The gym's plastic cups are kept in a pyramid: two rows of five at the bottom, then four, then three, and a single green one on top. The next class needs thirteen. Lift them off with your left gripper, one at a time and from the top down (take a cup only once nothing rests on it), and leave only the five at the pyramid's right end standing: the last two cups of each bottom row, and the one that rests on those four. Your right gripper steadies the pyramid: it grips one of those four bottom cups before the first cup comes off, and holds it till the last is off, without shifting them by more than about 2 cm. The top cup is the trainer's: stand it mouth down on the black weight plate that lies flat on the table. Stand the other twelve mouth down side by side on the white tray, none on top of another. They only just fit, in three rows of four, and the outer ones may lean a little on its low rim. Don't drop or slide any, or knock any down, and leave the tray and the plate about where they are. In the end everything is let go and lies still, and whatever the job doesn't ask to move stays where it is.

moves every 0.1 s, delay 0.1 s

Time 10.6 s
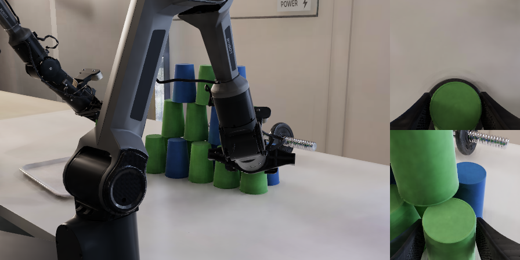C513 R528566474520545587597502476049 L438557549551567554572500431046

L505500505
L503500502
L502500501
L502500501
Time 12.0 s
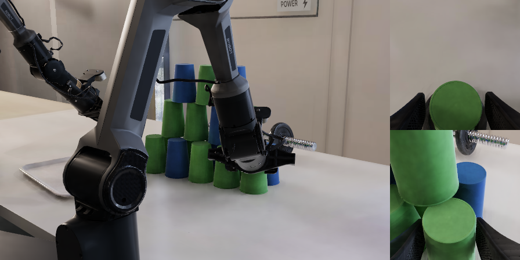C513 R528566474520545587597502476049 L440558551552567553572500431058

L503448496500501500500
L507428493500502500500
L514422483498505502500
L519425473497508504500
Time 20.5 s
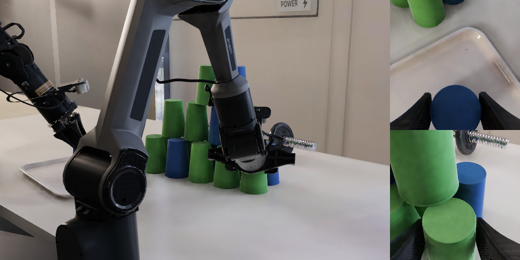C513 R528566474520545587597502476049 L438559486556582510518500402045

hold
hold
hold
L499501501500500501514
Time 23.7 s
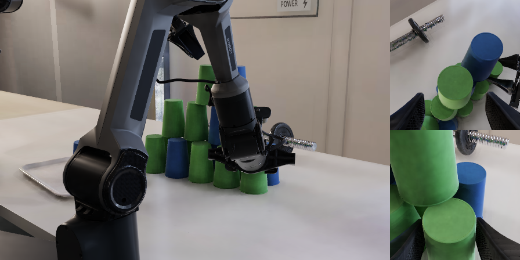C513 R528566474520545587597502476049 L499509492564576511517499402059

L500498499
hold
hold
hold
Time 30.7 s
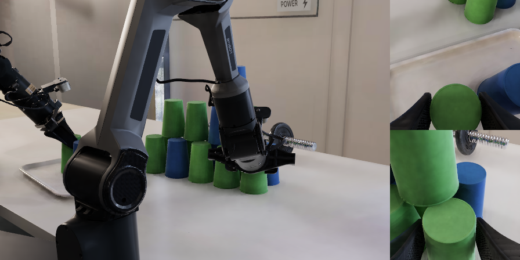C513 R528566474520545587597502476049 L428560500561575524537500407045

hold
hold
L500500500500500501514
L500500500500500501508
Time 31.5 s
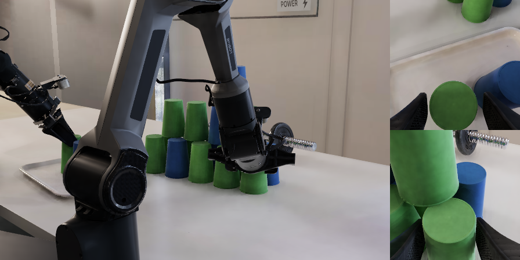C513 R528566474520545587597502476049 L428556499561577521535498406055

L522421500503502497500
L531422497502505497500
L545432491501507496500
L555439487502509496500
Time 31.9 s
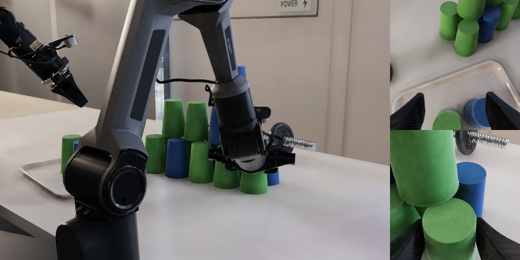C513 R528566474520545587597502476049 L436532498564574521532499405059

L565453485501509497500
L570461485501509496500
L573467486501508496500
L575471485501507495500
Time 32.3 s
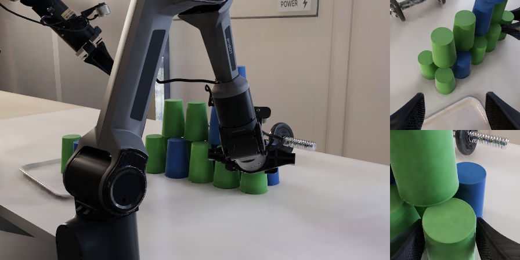C513 R528566474520545587597502476049 L458518493569571514522499402059

L575472484501506495500
L575472484502506495500
L574474486501505496500
L572475487501504496500
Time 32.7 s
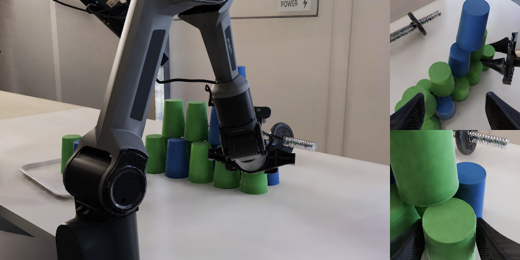C513 R528566474520545587597502476049 L484511488573568509513498401059

L562481490501503497500
L552486492
L535493496
L523498500
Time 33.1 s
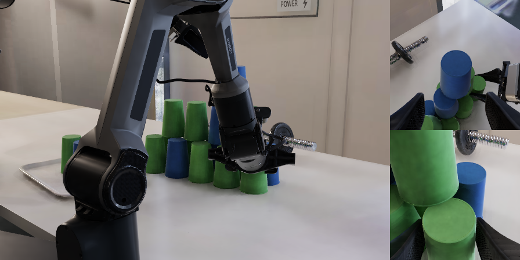C513 R528566474520545587597502476049 L505508484575566506509498400059

L511497502
L505494502
L501491503
L499489503
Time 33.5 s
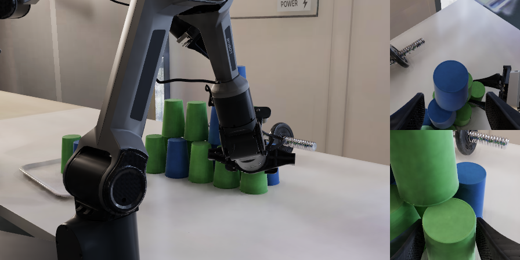C513 R528566474520545587597502476049 L510511483574567505509498400059

L499489502
L499489502
L499490502
L499492501
L499494501
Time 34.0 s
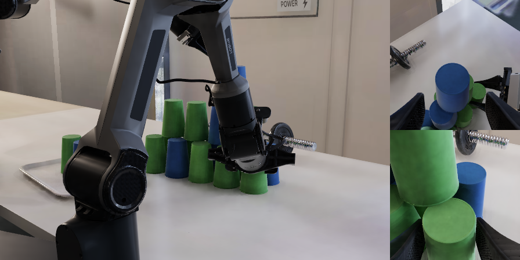C513 R528566474520545587597502476049 L510510483574567506509499400059

L499495501
L499496500
L499498500
hold
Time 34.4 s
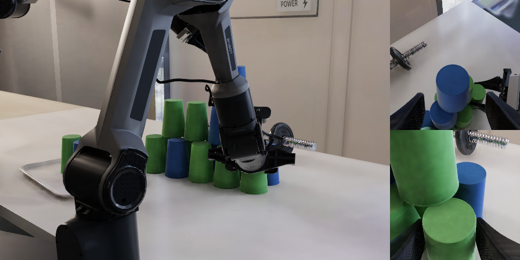C513 R528566474520545587597502476049 L510508483575566506509499400059

hold
hold
L500502501
hold
hold
L500502501
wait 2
L505506501
L510510502
L518518502
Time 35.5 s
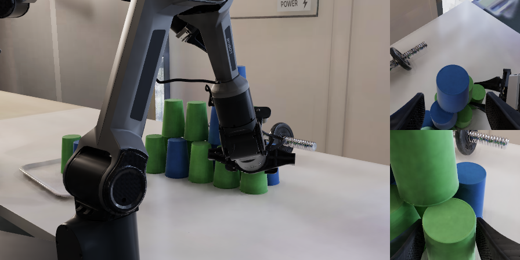C513 R528566474520545587597502476049 L510509483575566506509499400059

L525523503
L526523503
L523520503
L518513503
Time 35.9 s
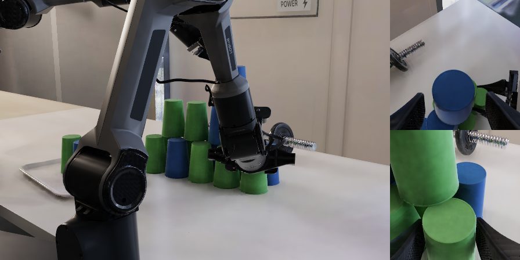C513 R528566474520545587597502476049 L516516484574567506509499400059

L514508502
L510502502
L506499501
L505498501500500498495
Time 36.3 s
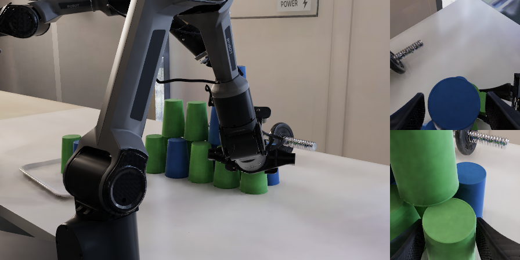C513 R528566474520545587597502476049 L519520484574567506509499400059

L504499501500500498495
L504499501500500498492
L504499501500500498492
L503500501500500499492
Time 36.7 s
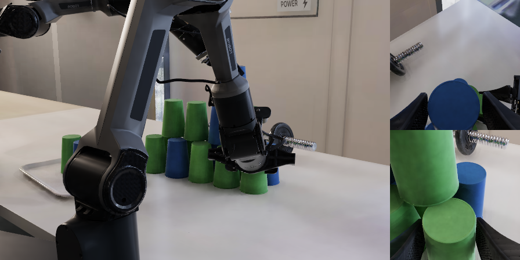C513 R528566474520545587597502476049 L520519484575566506509499400051

L502501501500500500492
L498491500500500500492
L494482499500500500495
L473485496500501501495
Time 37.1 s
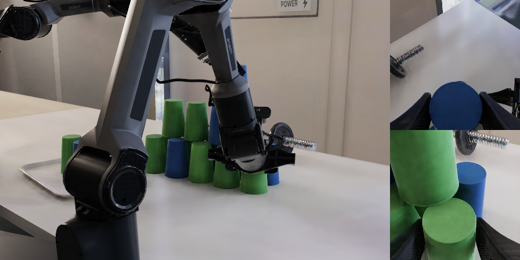C513 R528566474520545587597502476049 L521518484575566506509499400046

L469491496500501501506
L452496493
L437501490499502500500
L422507486499502501500
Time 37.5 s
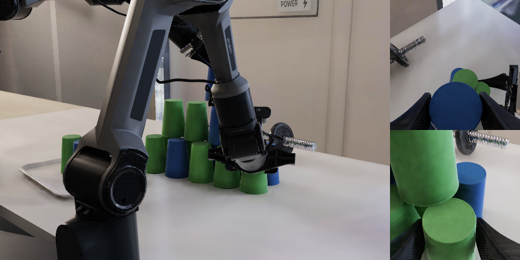C513 R528566474520545587597502476049 L509516484574567506509499400045

L417509483499503502500
L416511481498504502500
L415513481498504502500
L415515481498505502500
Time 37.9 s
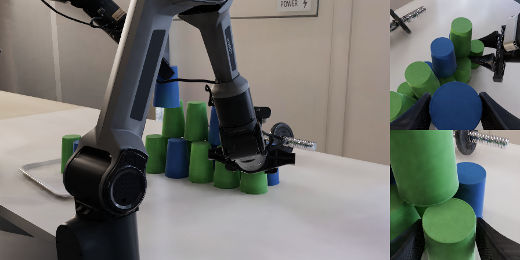C513 R528566474520545587597502476049 L481519481572570505508498400045

L415515481498505502500
L414516481498506502500
L415518482498506502500
L417520483498507503500
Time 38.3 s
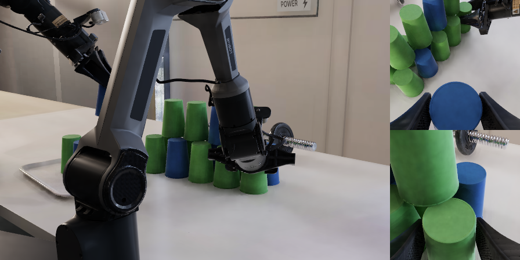C513 R528566474520545587597502476049 L452523476570571500503497400045

L429526484499506503500
L440532485499506503500
L463533490499503503500
L483530495
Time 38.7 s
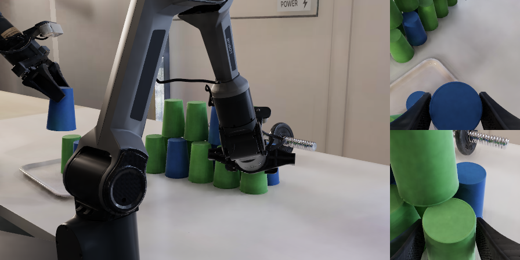C513 R528566474520545587597502476049 L430530471569572495497495400045

L496517497
L499508498
L498506498
L497507498
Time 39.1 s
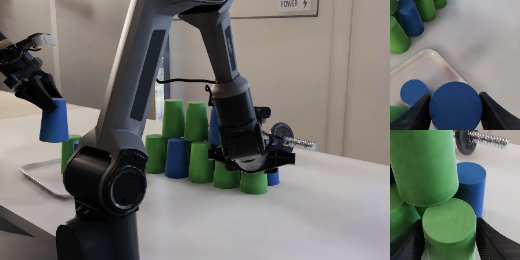C513 R528566474520545587597502476049 L428534471570571494497495400045

L497507498
L497507498
L498505499
L498503500
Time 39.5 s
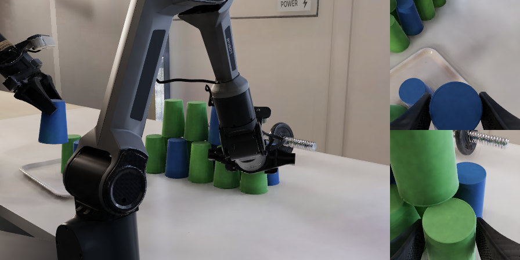C513 R528566474520545587597502476049 L428535471569572494497495400045

L499502500
hold
hold
hold
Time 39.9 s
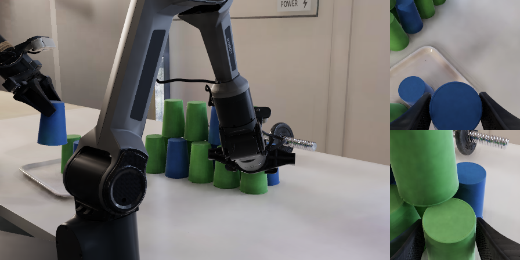C513 R528566474520545587597502476049 L428536471569572494497495400045

hold
L494502507500498500500
L488505514500495500500
L487523520500492501500
L489538522500490501500
L499545516500493500500
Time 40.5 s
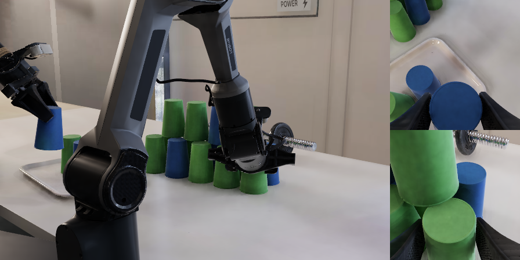C513 R528566474520545587597502476049 L424542475568573499503496400045

L508542508500495498500
L512532504500498498500
L512524503500498497500
L509517502
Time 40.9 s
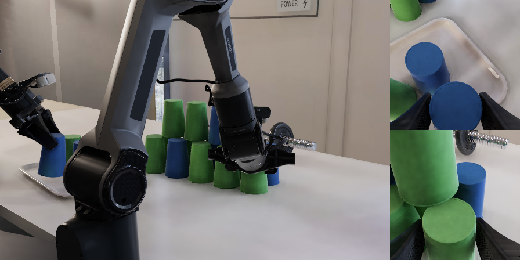C513 R528566474520545587597502476049 L426556478567574501506496400045

L507512501
L504506501
L502503500
hold
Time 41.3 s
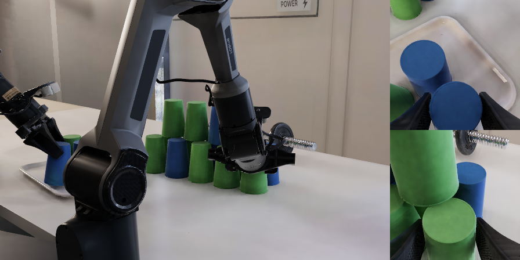C513 R528566474520545587597502476049 L427559478568573502507496400045

hold
hold
hold
L500500500500500500514
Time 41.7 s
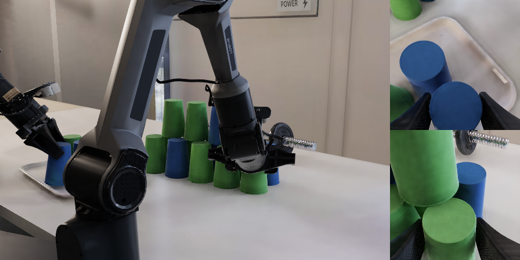C513 R528566474520545587597502476049 L427559478568573502507496400045

L500500500500500500507
L500485500
L500470500
L512448506500497504505
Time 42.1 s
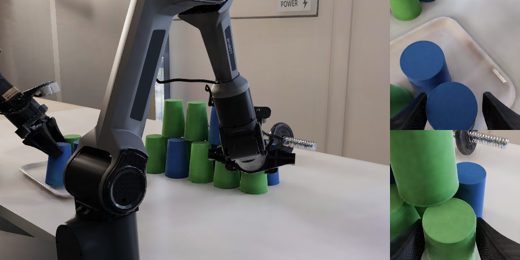C513 R528566474520545587597502476049 L427557477568573501506496400053

L525433513500493507506
L543436526500489511500
L554445535500486514500
L562462539499486517500
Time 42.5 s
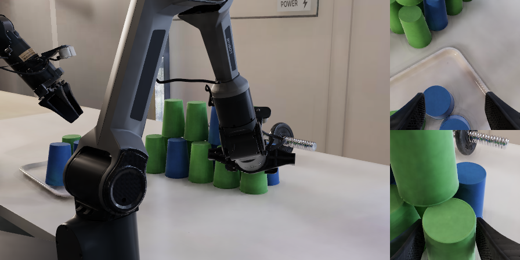C513 R528566474520545587597502476049 L438538481563578505514496401058

L565472540498486518500
L566478541498487517500
L565481542498488516500
L556487538499491512500
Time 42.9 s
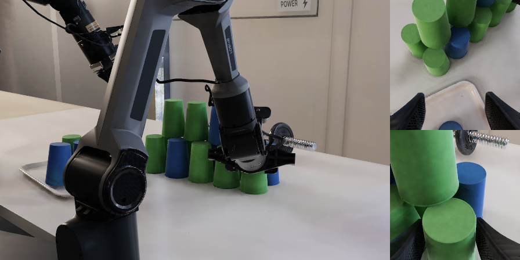C513 R528566474520545587597502476049 L466529494545589511529497404058

L548492534500493509500
L531499525500495506500
L519504518501496503500
L507502512501497502500
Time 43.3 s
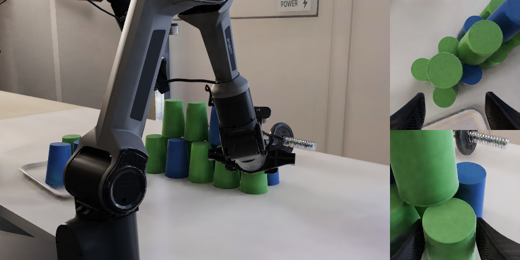C513 R528566474520545587597502476049 L480530501538592512533498406058

L501498509
L498494508
L497492507
L497492507
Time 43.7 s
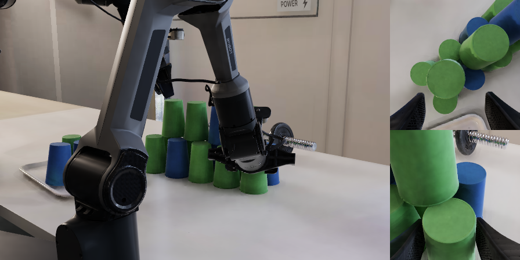C513 R528566474520545587597502476049 L482532502536592512534499406058

L497493507
L497494506
L498496504
L499496501
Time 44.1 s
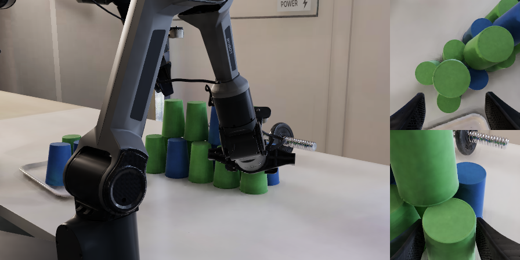C513 R528566474520545587597502476049 L481531504536593513535500406058

L500497500
L500497500
L500498500
hold
hold
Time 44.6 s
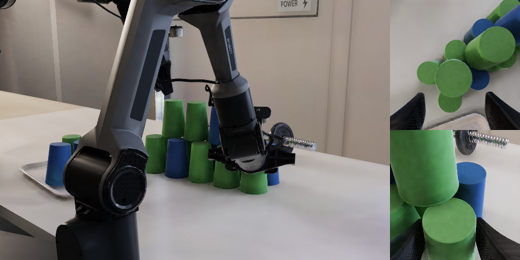C513 R528566474520545587597502476049 L481530504536592513535500406058

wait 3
L505508501
L509515503
L514524505
L519531507
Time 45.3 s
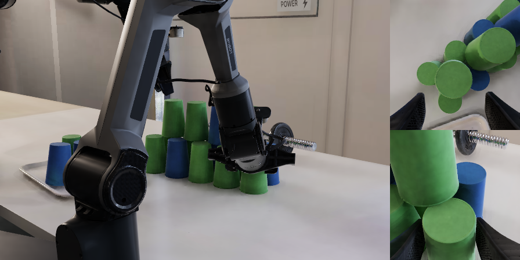C513 R528566474520545587597502476049 L482532504536592513535500407058

L517529506
L514523505
L510513503
L507507502
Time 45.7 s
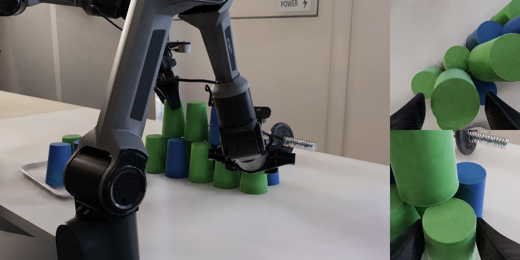C513 R528566474520545587597502476049 L486540506535593513536500407058

L505505501501500498495
L505504501501500498495
L504505500500500499492
L501506499500500500492
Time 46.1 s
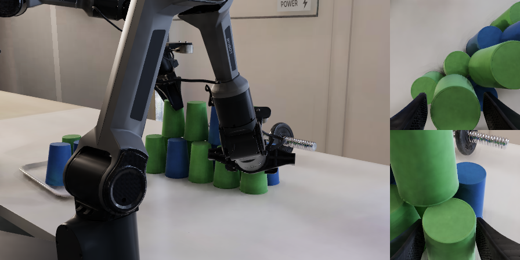C513 R528566474520545587597502476049 L487539506537592514536500407052

L500506499500500501492
L500505499500500501492
L499493499500500501492
L498482498500500501495
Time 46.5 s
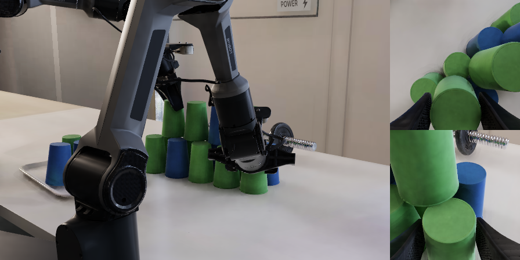C513 R528566474520545587597502476049 L487540506537592514536500407045

L477470493499501502495
L456461489499501502506
L433465483498501502500
L420475481497501503500
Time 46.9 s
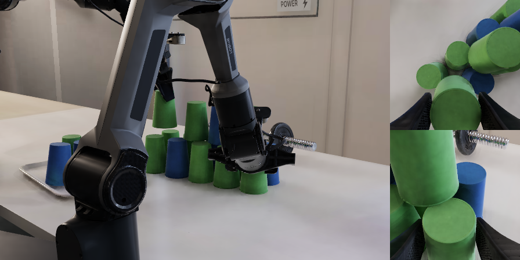C513 R528566474520545587597502476049 L477531504535593514536500407045

L414487480496502504500
L414494479496502504500
L414497478496502503500
L415498478496502503500
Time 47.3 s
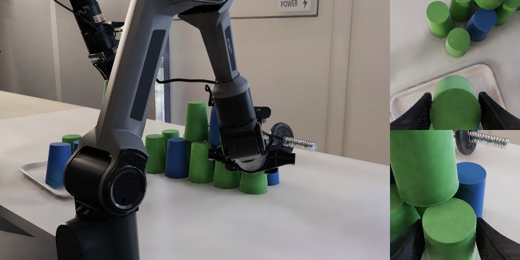C513 R528566474520545587597502476049 L451528498531595511535499406045

L415500478496502503500
L415502478496502504500
L426509480497502503500
L437516483498502503500
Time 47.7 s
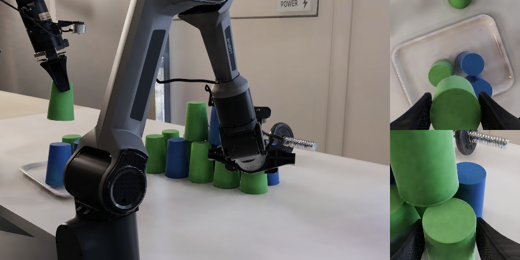C513 R528566474520545587597502476049 L421528492528596507534497406045

L462520489
L482522494
L495514497
L500505498
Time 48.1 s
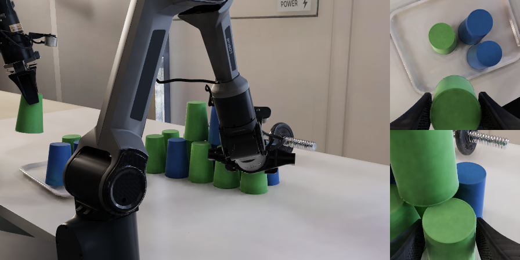C513 R528566474520545587597502476049 L411535490525597506533498406045

L501499498
L501499497
L501499497
L500499497
L500499498
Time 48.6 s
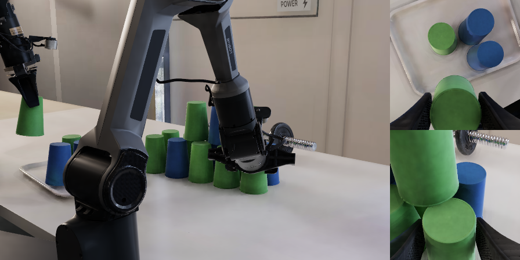C513 R528566474520545587597502476049 L411535489526596506533497406045

hold
hold
hold
hold
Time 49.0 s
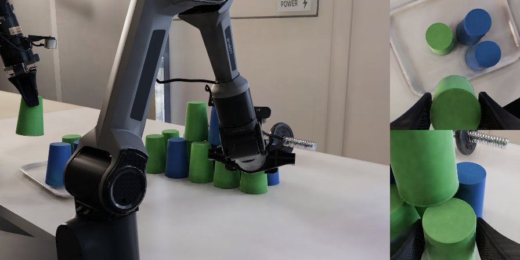C513 R528566474520545587597502476049 L411535489527596506532496405045

L502508501
L505517502
L510533503500500499500
L514545504
L515547504
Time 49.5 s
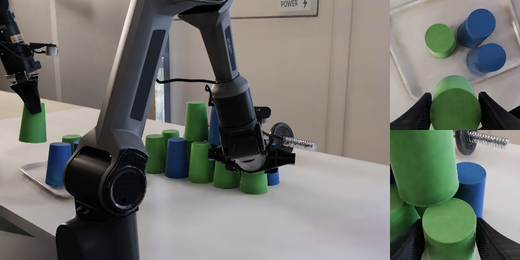C513 R528566474520545587597502476049 L413541490528596506533496406045

L515543503
L513533502
L511525502
L508519501
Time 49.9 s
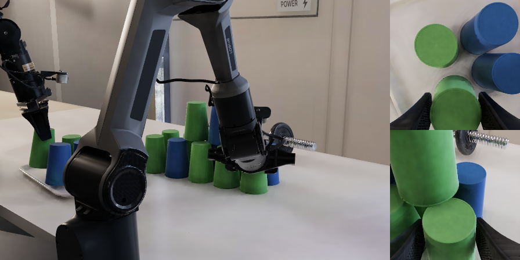C513 R528566474520545587597502476049 L416554491528596506533496406045

L505516500
L503511499
L501506499
L500503499
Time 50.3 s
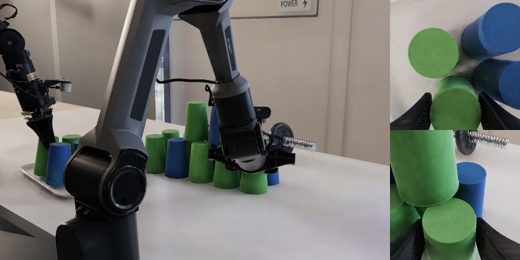C513 R528566474520545587597502476049 L418558491529596506533496406045

L500503499
L500503499
L500503499
L500502499
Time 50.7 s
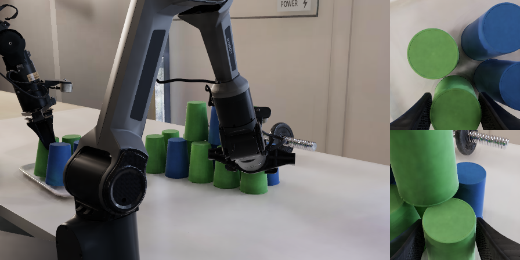C513 R528566474520545587597502476049 L418559491528596506533496406045

hold
hold
hold
hold
L500500500499500500514
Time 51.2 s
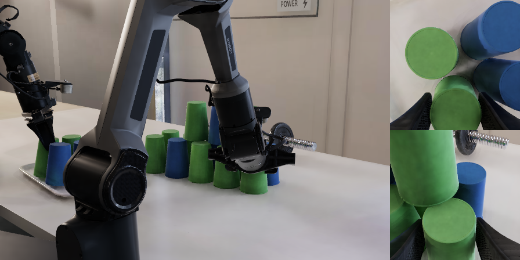C513 R528566474520545587597502476049 L418559491528596506533496406045

L500500500499500499508
L500485501
L499470502
L515448503501501499507
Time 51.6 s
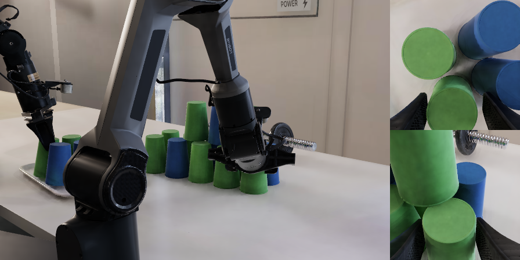C513 R528566474520545587597502476049 L418558491528596505532495405053

L532433504502502498507
L554437506503502496500
L566449507504502496500
L575465506504502496500
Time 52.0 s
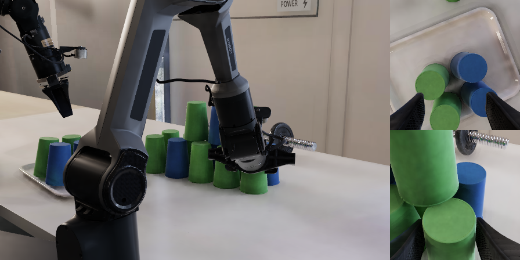C513 R528566474520545587597502476049 L431539492532594505530495405059

L579472506504502495500
L582477507504501494500
L583478508504501494500
L582480508504501494500
